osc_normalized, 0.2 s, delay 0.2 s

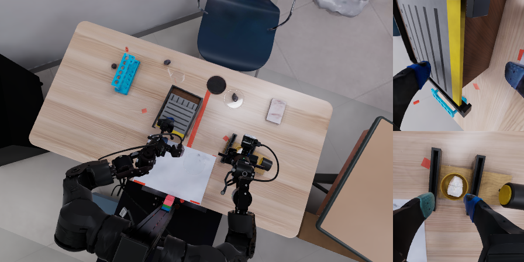R 332 -199 114, 38 1 -92, 3 -100 1, 38. L 332 94 93, 71 -6 -70, -70 6 -71, 94. Camera 216 -62 1137, 14 5 -99, 33 -94 0

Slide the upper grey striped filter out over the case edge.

[-0.011, 0.003, 0.033, 0.000, 0.000, 0.000, 0.18, -0.015, 0.002, 0.000, -0.005, -0.001, 0.001, -1.00]
